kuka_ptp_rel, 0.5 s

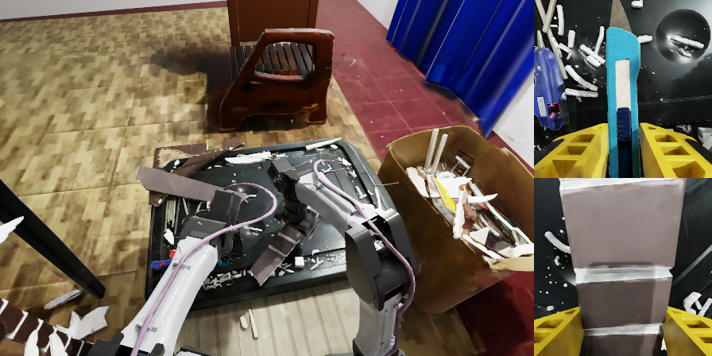R joints 24 110 89 -67 7 63, 345 -63 54, 7 -9 -99, -64 -77 2, 58. L joints -16 74 57 -53 -8 -16, 274 139 92, 36 4 -93, 2 -100 -3, 24. Camera -59 43 785, 63 -4 -78, -6 -100 0

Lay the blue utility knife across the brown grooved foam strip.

R: PTP_REL {A1 0.02, A2 0.41, A3 -1.03, A4 -0.65, A5 0.54, A6 19.89}
R: GRIP(52.8)
L: PTP_REL {A1 0.20, A2 -0.01, A3 0.12, A4 -0.03, A5 0.18, A6 0.11}
L: GRIP(18.8)
